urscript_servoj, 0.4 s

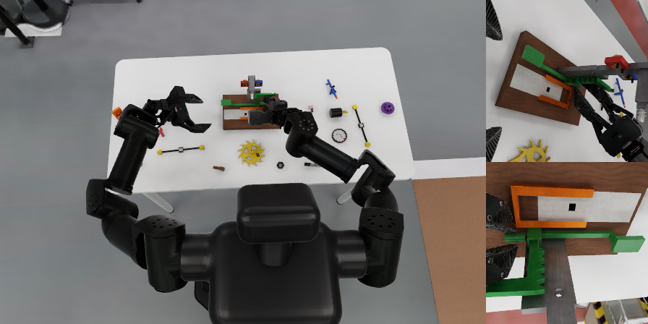R joints -43 -24 63 -88 27 42 34, 600 -33 43, 62 28 -74, 77 0 64, 15. L joints -33 45 -34 -81 20 18 -59, 536 179 97, 26 -76 -59, -94 -33 2, 95. Camera -24 57 1250, 30 0 -95, -2 -100 -1
servoj([-0.7467, -0.4107, 1.1074, -1.5393, 0.4775, 0.7336, 0.5990]) # right
rq_move(215) # right
servoj([-0.5811, 0.7789, -0.5849, -1.4050, 0.3500, 0.3126, -1.0344]) # left
rq_move(0) # left

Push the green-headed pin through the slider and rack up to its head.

servoj([-0.7356, -0.4468, 1.1047, -1.6182, 0.4851, 0.7675, 0.6213]) # right
rq_move(218) # right
